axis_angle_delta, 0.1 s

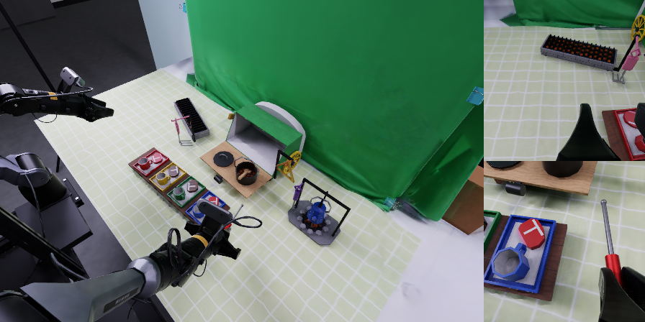R 299 -192 78, 68 23 -69, 29 -96 -3, 12. L 251 305 216, 83 3 -56, 3 -100 0, 44. Camera 125 -444 698, 45 48 -75, 74 -68 0

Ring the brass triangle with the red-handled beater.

right position: 2.4 -0.7 2.3; rotation: 0.29 0.57 -0.77 6.5; gripper: 0.0
left position: 0.1 0.1 -0.2; rotation: 0.13 0.91 -0.39 0.7; gripper: 4.4
